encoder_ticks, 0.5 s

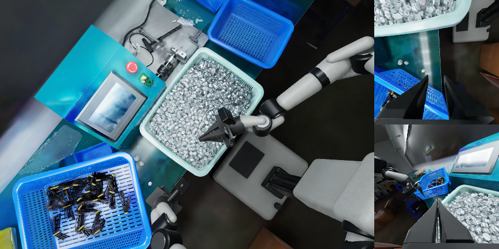R joints -46 35 -82 -109 67 -18 9, 411 128 251, 54 84 -12, 75 -54 -39, 2. L joints -87 56 -114 -71 26 -16 -44, 388 350 154, 4 -20 -98, -99 9 -6, 34. Camera 427 189 1003, 7 -9 -99, -80 -60 0
1528,2445,1115,808,2814,1842,2152,2,1062,2682,747,1238,2338,1869,1553,34

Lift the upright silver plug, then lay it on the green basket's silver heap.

1476,2450,1079,814,2729,1875,2177,0,1118,2613,745,1273,2099,1921,1653,34
